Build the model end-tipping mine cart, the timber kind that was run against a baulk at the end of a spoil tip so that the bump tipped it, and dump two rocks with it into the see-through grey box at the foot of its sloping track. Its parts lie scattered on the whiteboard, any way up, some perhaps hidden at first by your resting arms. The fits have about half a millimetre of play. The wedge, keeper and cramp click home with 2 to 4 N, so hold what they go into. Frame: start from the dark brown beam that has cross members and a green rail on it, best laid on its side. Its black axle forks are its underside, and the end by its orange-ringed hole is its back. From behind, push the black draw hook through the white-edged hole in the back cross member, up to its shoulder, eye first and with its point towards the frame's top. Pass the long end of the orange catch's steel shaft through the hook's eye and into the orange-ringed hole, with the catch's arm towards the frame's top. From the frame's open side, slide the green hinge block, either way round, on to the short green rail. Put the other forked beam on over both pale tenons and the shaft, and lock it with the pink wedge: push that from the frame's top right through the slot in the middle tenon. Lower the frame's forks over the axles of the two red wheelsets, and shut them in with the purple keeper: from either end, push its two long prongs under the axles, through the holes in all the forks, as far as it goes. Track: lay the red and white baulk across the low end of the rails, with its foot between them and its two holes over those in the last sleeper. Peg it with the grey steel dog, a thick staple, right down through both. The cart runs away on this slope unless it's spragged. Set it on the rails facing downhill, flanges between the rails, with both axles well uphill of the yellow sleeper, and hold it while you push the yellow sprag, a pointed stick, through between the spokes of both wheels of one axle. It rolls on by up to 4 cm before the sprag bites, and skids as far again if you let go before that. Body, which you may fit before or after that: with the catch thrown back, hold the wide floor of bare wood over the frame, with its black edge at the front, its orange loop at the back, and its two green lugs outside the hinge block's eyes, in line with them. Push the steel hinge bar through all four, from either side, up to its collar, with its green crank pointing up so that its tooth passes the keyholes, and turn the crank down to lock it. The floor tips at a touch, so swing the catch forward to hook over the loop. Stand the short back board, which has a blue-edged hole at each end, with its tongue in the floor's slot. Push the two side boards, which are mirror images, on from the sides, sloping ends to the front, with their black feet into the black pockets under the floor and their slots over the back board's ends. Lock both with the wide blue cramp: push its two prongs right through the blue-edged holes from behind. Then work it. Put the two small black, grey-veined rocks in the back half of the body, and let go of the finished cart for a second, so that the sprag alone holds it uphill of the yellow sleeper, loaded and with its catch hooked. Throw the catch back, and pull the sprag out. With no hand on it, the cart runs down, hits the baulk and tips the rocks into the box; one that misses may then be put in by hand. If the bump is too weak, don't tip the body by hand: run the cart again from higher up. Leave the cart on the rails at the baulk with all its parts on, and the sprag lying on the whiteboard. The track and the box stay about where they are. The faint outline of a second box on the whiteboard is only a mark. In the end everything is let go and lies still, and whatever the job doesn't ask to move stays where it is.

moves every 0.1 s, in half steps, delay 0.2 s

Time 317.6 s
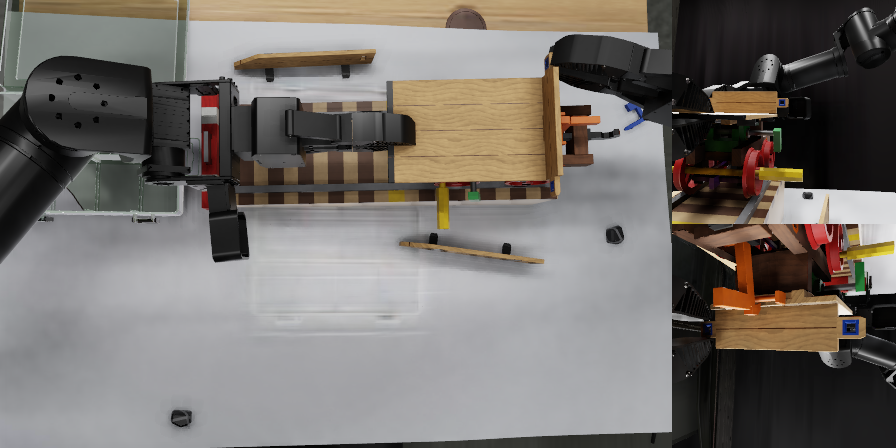C583 R564629299404511526488401500014e611584223 L532638282599488501512599501004e426613229

hold
hold
hold
hold
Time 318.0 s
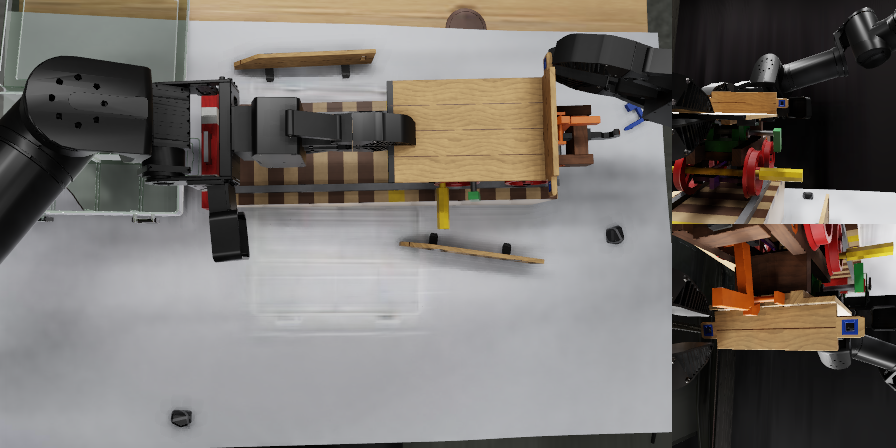C583 R564629298404512526488401500022e611584223 L532638282599488501512599501004e426613229

R514498498
R525496494
R531494494
R533494493
R526488496497506496500
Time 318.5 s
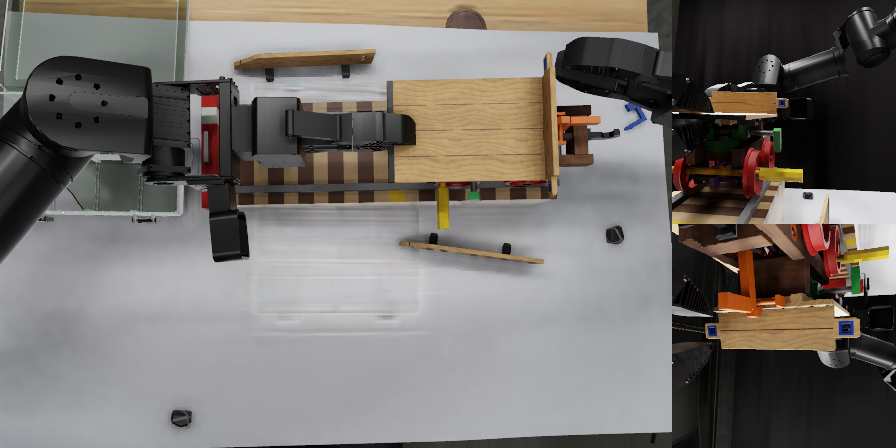C583 R568629297404511526488401500022e612583223 L532638282599488501512599501004e426613229

R516480500495510493500
R514472500495510495500
R512474498495510495500
R506480499493512495500
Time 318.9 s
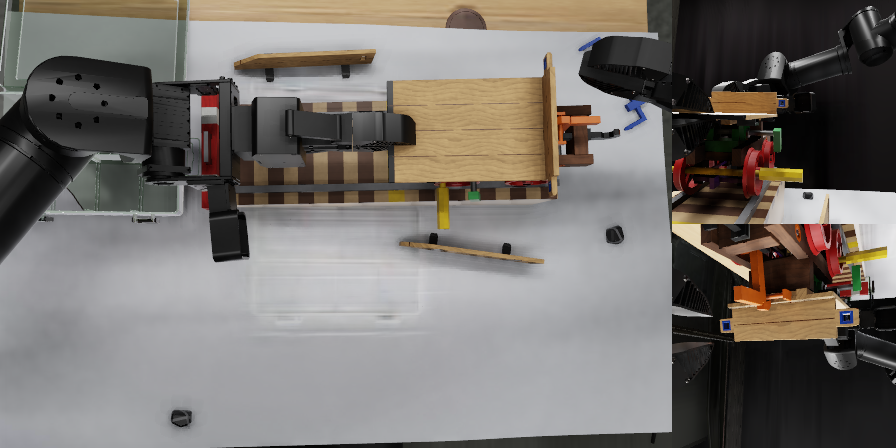C583 R572626297406516531485401504022e616581219 L532638282599488501512599501004e426613229

R500482500491514493500
R498486500491514493500e530480457
R500486500493512493500e529476460
R492490499486518488500
